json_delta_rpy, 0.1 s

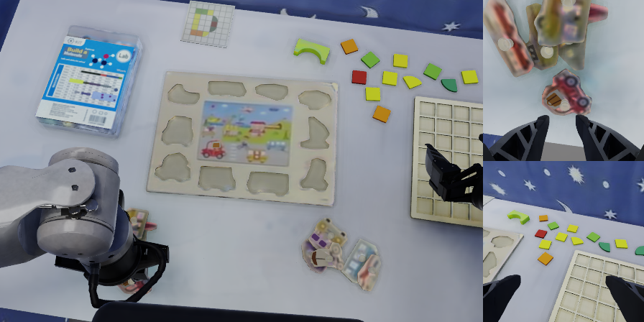R 353 -297 132, 77 24 -59, 27 -96 -3, 82. L 144 174 45, -20 -3 -98, 12 -99 0, 25. Camera 81 -4 794, 33 2 -94, 7 -100 0

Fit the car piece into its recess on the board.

{"left": {"position": {"x": 0.6, "y": 0.2, "z": -0.2}, "grip": 0.30}}
